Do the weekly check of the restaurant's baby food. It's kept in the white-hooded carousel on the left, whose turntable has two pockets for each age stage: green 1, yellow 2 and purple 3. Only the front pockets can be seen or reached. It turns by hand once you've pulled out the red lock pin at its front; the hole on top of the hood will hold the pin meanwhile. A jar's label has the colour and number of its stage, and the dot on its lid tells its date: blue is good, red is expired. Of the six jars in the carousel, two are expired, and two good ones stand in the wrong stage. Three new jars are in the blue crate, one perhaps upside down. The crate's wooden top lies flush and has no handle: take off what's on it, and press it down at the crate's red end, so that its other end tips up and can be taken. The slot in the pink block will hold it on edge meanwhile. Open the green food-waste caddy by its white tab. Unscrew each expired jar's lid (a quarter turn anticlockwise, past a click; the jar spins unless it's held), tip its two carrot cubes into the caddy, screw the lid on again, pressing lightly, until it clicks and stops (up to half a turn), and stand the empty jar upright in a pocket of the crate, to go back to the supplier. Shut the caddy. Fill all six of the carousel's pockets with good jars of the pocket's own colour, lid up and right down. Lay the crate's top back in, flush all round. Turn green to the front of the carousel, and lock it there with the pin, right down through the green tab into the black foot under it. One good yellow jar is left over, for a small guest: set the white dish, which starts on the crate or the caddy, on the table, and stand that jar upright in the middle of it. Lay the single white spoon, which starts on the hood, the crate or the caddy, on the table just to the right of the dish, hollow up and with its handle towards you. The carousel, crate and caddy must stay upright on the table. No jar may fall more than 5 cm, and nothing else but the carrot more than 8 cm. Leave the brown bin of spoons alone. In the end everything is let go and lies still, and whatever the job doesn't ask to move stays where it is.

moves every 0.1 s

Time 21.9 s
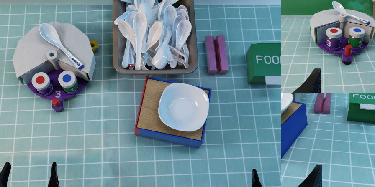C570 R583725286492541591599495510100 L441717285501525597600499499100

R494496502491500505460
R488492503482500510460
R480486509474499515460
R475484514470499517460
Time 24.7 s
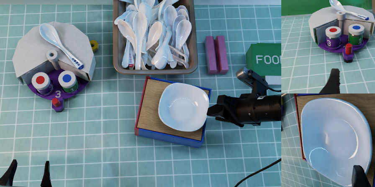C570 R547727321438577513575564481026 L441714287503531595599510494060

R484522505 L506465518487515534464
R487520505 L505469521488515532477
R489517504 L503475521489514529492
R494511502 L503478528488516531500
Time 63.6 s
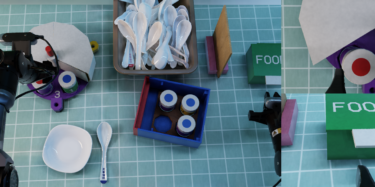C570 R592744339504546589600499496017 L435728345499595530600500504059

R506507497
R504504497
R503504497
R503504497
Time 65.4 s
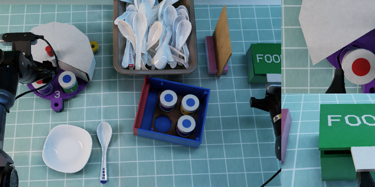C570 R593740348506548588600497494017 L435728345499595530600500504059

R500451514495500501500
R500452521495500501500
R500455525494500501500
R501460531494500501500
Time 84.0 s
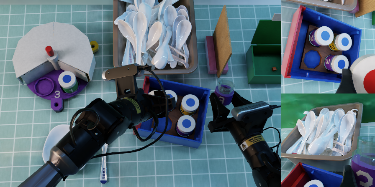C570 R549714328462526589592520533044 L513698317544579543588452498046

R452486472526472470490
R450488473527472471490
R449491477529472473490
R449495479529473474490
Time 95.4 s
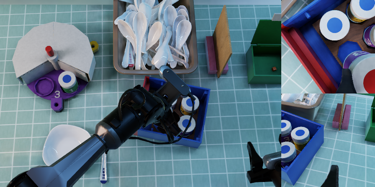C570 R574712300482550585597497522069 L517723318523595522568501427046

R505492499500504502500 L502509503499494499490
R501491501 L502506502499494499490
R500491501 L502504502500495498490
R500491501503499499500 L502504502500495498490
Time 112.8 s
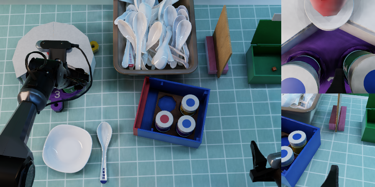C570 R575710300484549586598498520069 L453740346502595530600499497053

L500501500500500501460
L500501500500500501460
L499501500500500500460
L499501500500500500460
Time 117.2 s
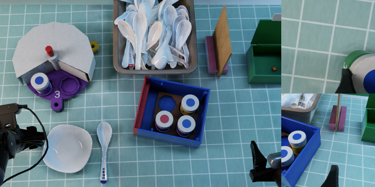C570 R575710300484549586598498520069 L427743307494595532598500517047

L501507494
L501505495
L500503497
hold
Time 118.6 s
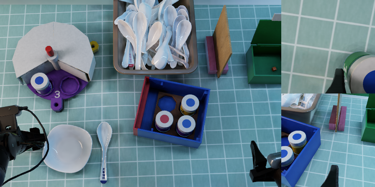C570 R575710300484549586598498520070 L427745306495595531598500519059

L502483499
L504466499
L523462502501510500500
L543468504501519500500
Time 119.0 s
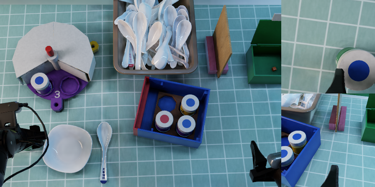C570 R575710300484549586598498520070 L431736306496595530599499514059

L564479506501527500500
L575484506501531500500
L580487507501532500493
L581488507501532500493
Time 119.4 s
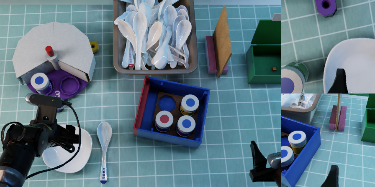C570 R575710300484549586598498520070 L455731308508595531598499479055

L582491507500529501500
L582493506500528501500
L582495506500525501500
L582497506500523500500
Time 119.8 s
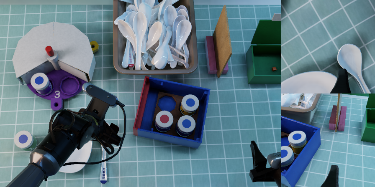C570 R575710300484549586598498520070 L483729311517595526586499449053

L582499506500520500500
L582501506501519500500
L581502506502517499500
L581503506503515499500
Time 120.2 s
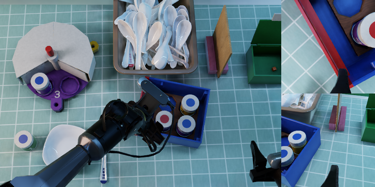C570 R575710300484549586598498520070 L510731314523595523573499432053

L574502505503512498500
L567502504503510498500
L549500503503507498500
L534500502502505498500
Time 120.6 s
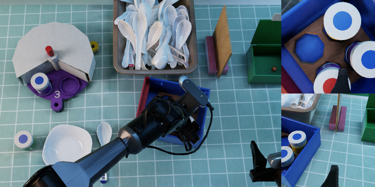C570 R575710300484549586598498520070 L530732316527593523566499425053

L518499502501503499500
L508498501
L504498500
L503498500
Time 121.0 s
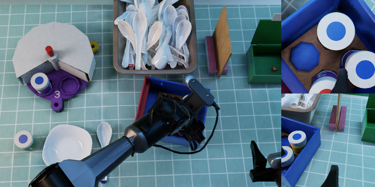C570 R575710300484549586598498520070 L532733316528593523565499424053

L503498500
L503498500
L502498499
L502499499
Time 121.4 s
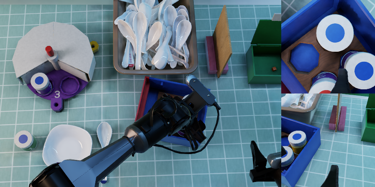C570 R575710300484549586598498520070 L533732316528593523565499424053

hold
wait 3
L500510500
L500520500
L500528500
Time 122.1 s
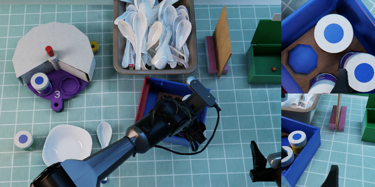C570 R575710300484549586598498520070 L533735316528593523564500423053

L500532499
L500527500
L501521501
L501512501
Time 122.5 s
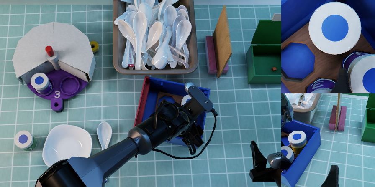C570 R575710300484549586598498520070 L533743316528593523564499423053

L500506500
L499503500
L499503500
L499502500
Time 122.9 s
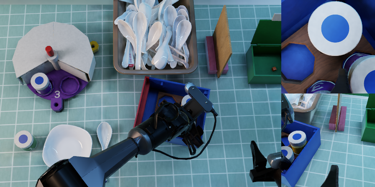C570 R575710300484549586598498520070 L533744316528593523564499423053

L499502500
L499502500501500500460
L500501500501500500460
L500500500500500500460
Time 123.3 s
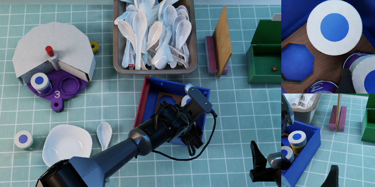C570 R575710300484549586598498520070 L533744316528593523564500423047

L500500501500500500460
L499500501500500500460
L499482500
L499463500
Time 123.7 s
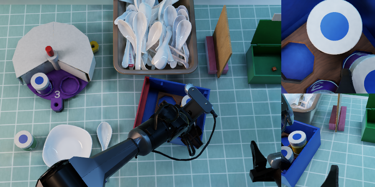C570 R575710300484549586598498520070 L533743316527593523564500423047

L498443500
L498427501
L481437507501495499490
L464454513500491499490
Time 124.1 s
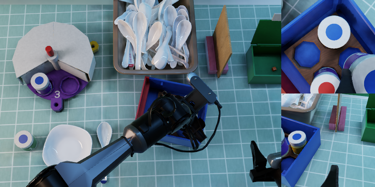C570 R575710300484549586598498520070 L531725316527593524565500424047

L444472521499485500490
L431482526499481500490
L425487527499479500490
L425488527500478499490
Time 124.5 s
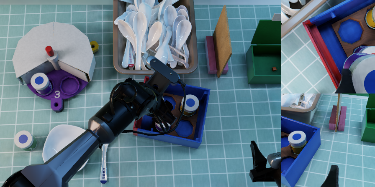C570 R575710300484549586598498520070 L509721324521594527579500439047

L426489528501477499490
L427490529502477498490
L427493529502476498490
L427495529502476499490
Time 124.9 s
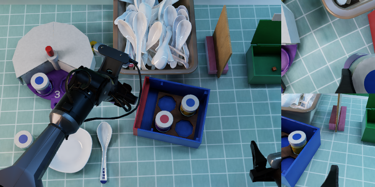C570 R575710300484549586598498520070 L484720333513594531593500462047

L427497529502476499490
L427498529502476499490
L435500526503478499490
L443504523503480499490
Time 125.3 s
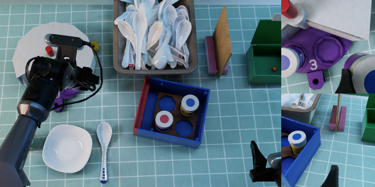C570 R575710300484549586598498520070 L460721341504594535599500488047

L463511516502488499490
L480516510501494499490
L493511505
L498504504
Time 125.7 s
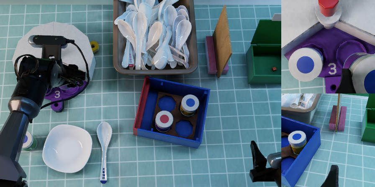C570 R575710300484549586598498520070 L453726343501594535600500496047

L499498503
L500496503
L500496503
L500496503
L500497503
L500497502
L500497502
L500497502
L501497502
L501498501
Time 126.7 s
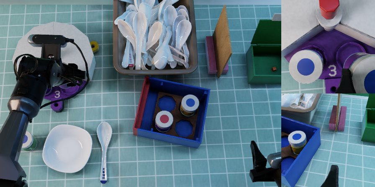C570 R575710300484549586598498520070 L453726344502593536600500496047

hold
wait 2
L500509503
L501519506
L500529505
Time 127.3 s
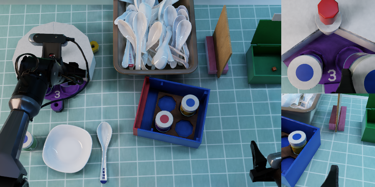C570 R575710300484549586598498520070 L453728346502593538600500496047

L500536501
L499533498
L499527498
L499522498
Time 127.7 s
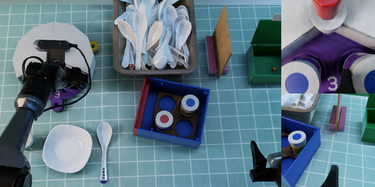C570 R575710300484549586598498520070 L453737347502593537600499496047

L499519498
L499515497
L498510497
L498507496
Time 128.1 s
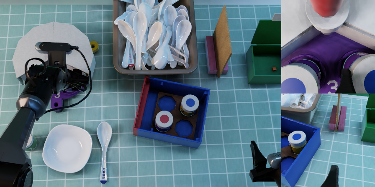C570 R575710300484549586598498520070 L453739347502593538600499496047

L498506496
L498506496
L498506496
L499505496
L499505497
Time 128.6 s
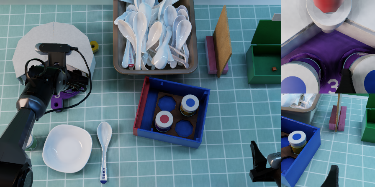C570 R575710300484549586598498520070 L453740346502593537600499496047

L500503498
hold
hold
hold
L500499500500500501514
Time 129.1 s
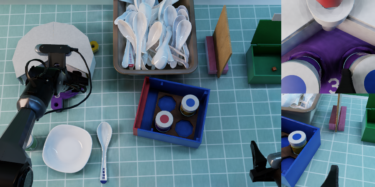C570 R575710300484549586598498520070 L453741346502593536600499497047

L500499500500500501514
L499499500500500500511
hold
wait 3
L501486499
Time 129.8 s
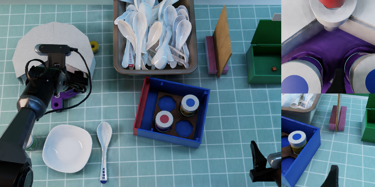C570 R575710300484549586598498520070 L453741346501593536600500497059

L501472498
L501479490500498500500
L501492481499496500500
L502519471498494500500
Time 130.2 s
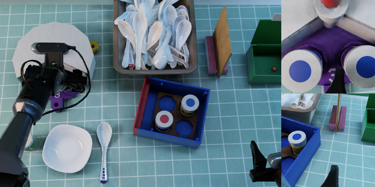C570 R575710300484549586598498520070 L453735342501593537600500499059

L502538464497492501500
L501536471498494500460
L501526480500496500460
L501511492502498500460
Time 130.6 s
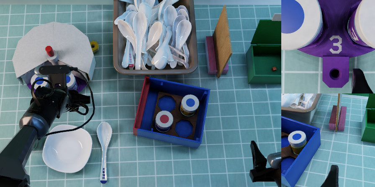C570 R575710300484549586598498520070 L453746333498594533600500506018

L502504498502499500474
L501501500501500500490
hold
hold
L501511499
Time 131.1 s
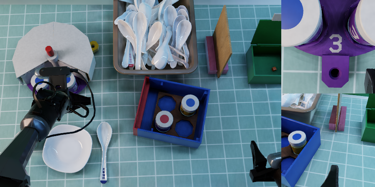C570 R575710300484549586598498520070 L453746333498594534600500506000

L501521499
L482519496501501499500
L463514492501502500500
L454507494502506499500
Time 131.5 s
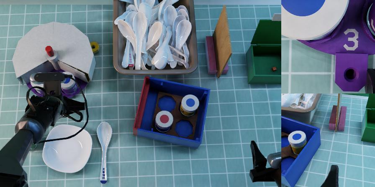C570 R575710300484549586598498520070 L447751331499593536600500504000

L457502499504510497500
L463501503506512495500
L469500505507512494500
L469500510509510491500
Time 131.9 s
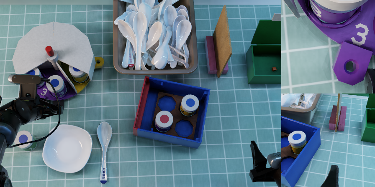C570 R575710300484549586598498520070 L435751332510591541599493491000

L466500513510508488500
L458501525510504480500
L452499537511501474500
L457498546509498476500
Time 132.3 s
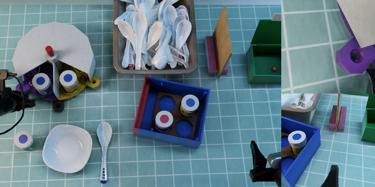C570 R575710300484549586598498520070 L420751341529581551596474487000

L466498548506497481500
L482498533502498489500
L495498517500499493500
L509491488499502499500
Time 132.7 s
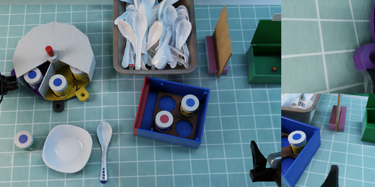C570 R575710300484549586598498520070 L413750350535575556593465489000

L519483468498503503500
L535486455495505514500
L546493453493505523500
L548500463491501523500
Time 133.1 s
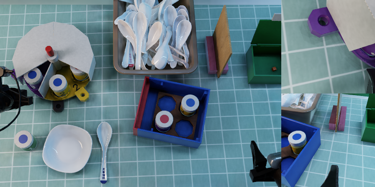C570 R575710300484549586598498520070 L425745337526583549597479485000

L542502474490497520500
L535502484490491514500
L530501488491488511500
L535502492492485507500
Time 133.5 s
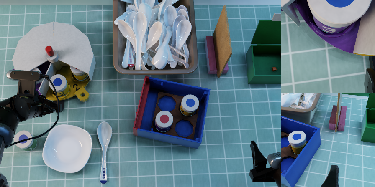C570 R575710300484549586598498520070 L439746331507592539600495493000

L541501496493483506500
L555499509496488503500
L566499520498493501500
L558502527499496500500
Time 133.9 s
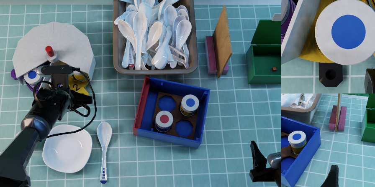C570 R575710300484549586598498520070 L458745335499593536600499504000

L546503530
L527504523
L514503515
L505503507
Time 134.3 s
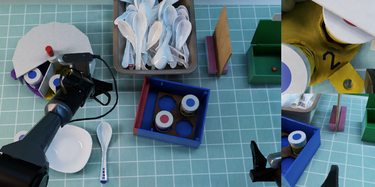C570 R575710300484549586598498520070 L468746343499593536600499506000

L501503502
L500511501
L500520500
L491519490
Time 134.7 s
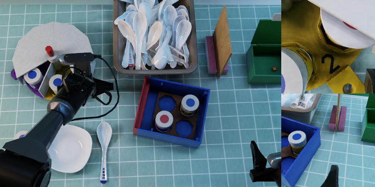C570 R575710300484549586598498520070 L467748343498593536600499506000

L481515480
L468509473
L457505471
L458505476
